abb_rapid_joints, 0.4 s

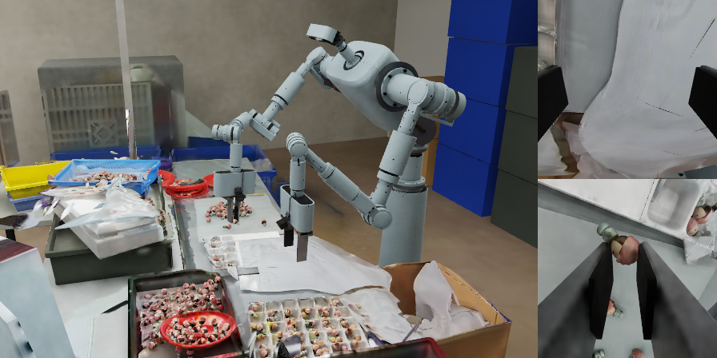R joints 2 101 -152 60 -146 86 -43, 528 9 75, 9 9 -99, 98 19 11, 16. L joints -156 -89 102 -113 -7 132 -17, 456 407 134, 1 -1 -100, 1 -100 1, 88. Camera 999 1680 857, -32 -88 -34, -94 34 0
T_ROB_R: MoveAbsJ [2.3,101.3,-152.0,60.0,-146.4,86.5,-42.7], vmax, fine, tool0;
T_ROB_R: g_MoveTo 16.3;
T_ROB_L: MoveAbsJ [-156.1,-89.0,102.2,-113.1,-7.3,131.6,-16.6], vmax, fine, tool0;
T_ROB_L: g_MoveTo 87.8;

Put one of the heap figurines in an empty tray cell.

T_ROB_R: MoveAbsJ [6.7,102.8,-148.5,49.3,-139.6,78.5,-59.4], vmax, fine, tool0;
T_ROB_R: g_MoveTo 13.8;
T_ROB_L: g_MoveTo 87.6;
